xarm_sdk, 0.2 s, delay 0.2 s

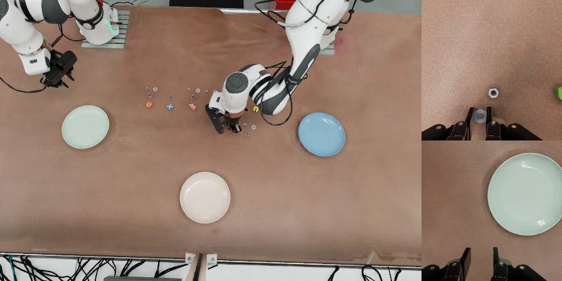R 361 -530 174, 0 1 -100, 88 -47 0, 32. L 464 111 13, 0 0 -100, -89 -46 -1, 19. Camera 870 25 1033, -31 0 -95, -2 100 1
right.set_servo_cartesian([361.1, -530.2, 174.4, 180.0, -0.4, 61.9])
right.set_gripper_position(309)
left.set_servo_cartesian([464.5, 110.6, 13.0, -179.7, 0.0, -62.9])
left.set_gripper_position(180)

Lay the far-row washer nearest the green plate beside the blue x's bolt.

right.set_servo_cartesian([361.2, -530.1, 174.4, 179.9, -0.4, 61.9])
right.set_gripper_position(305)
left.set_servo_cartesian([461.9, 112.0, 15.0, -179.9, 0.3, -62.8])
left.set_gripper_position(1)
